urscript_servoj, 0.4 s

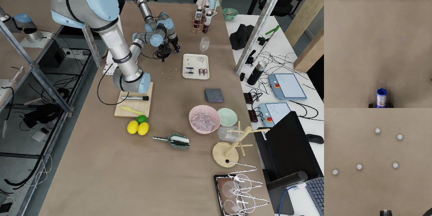R joints 22 -44 92 -96 102 -214, 356 -6 74, 0 0 -100, -95 -32 0, 7. L joints -28 -120 -93 -97 -89 79, 476 217 14, 29 18 -94, -52 85 0, 25. Camera 417 -1132 1011, -3 57 -82, 100 6 0
servoj([0.3758, -0.7683, 1.6080, -1.6711, 1.7857, -3.7437]) # right
rq_move(234) # right
servoj([-0.4857, -2.0919, -1.6201, -1.6898, -1.5461, 1.3863]) # left
rq_move(183) # left

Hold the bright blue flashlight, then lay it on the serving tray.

rq_move(254) # right
servoj([-0.4872, -2.0889, -1.6263, -1.6862, -1.5480, 1.3875]) # left
rq_move(185) # left
